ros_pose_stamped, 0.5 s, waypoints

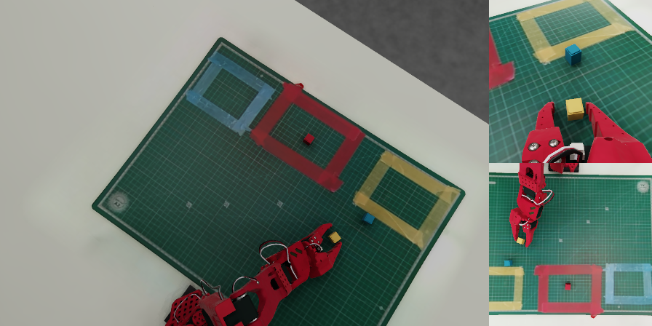R 257 -117 20, 74 -36 -57, -44 -90 0, 31. Camera 158 17 764, 15 11 -98, 59 -81 0
pose: {position: {x: 0.2568, y: -0.1172, z: 0.0197}, orientation: {x: 0.863, y: -0.201, z: 0.451, w: 0.105}}
gripper: {position: 0.0312}

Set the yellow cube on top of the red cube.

pose: {position: {x: 0.2568, y: -0.1172, z: 0.0197}, orientation: {x: 0.866, y: -0.202, z: 0.446, w: 0.104}}
gripper: {position: 0.0000}
